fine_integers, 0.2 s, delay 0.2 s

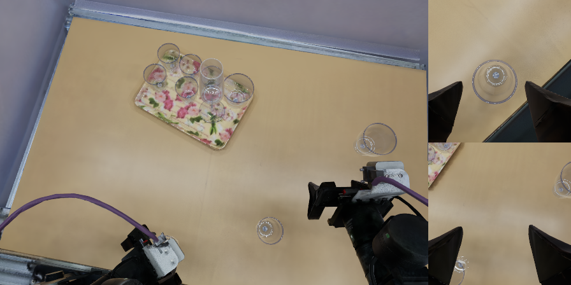R 324 -240 208, 84 17 -52, 20 -98 -1, 83. L 129 87 101, 50 -49 -72, -70 -71 0, 80. Camera 234 -11 757, 24 4 -97, 16 -99 0
32375,-23954,20807,-26364,-2553,-14840,8302,12863,8656,10119,24767,-10165,10065,8040

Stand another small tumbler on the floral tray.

32374,-23954,20806,-26377,-2573,-14812,8290,12918,8437,7493,24774,-10196,10038,8132
